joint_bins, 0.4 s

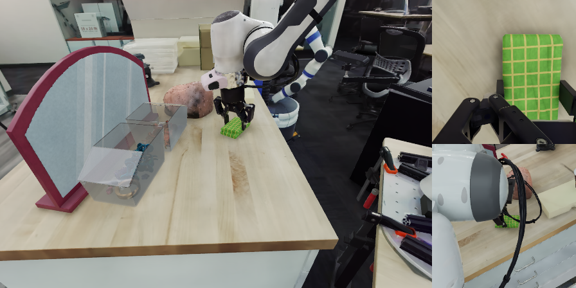R joints -11 30 20 -113 -31 137 -61, 597 49 22, 0 -21 -98, -100 -3 0, 64. Camera 271 629 393, 48 -67 -56, -82 -57 -1

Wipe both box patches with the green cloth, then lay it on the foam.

128 127 129 128 129 127 128 69
